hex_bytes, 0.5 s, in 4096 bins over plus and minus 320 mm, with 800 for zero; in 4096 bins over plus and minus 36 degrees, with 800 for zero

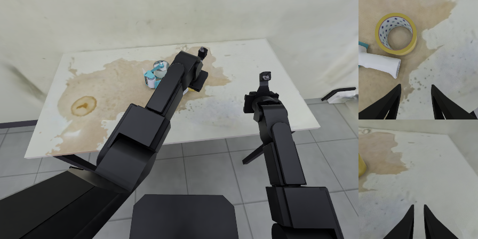R 279 481 382, 10 53 84, 99 -13 -4, 13. L 58 483 433, 20 92 35, 87 0 -49, 43. Base. Camera 604, 0 87 50, 100 0 0

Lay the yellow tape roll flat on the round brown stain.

800800800800800800DCE80080080080080080092E8947C57EB
